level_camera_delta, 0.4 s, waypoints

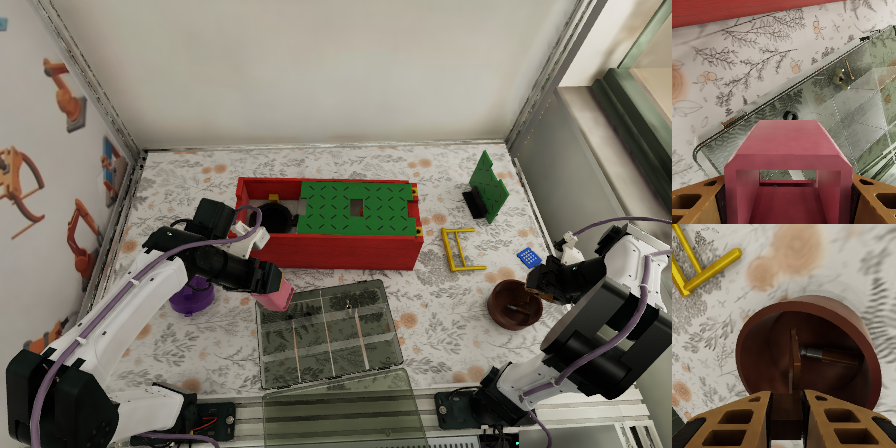R 434 776 339, -33 92 20, 85 38 -38, 15. L -136 732 328, 53 84 11, 83 -49 -25, 54. Camera 879, 1 84 54, 100 -1 0

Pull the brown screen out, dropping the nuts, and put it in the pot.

R492522494496500507486 L500501500500500500459
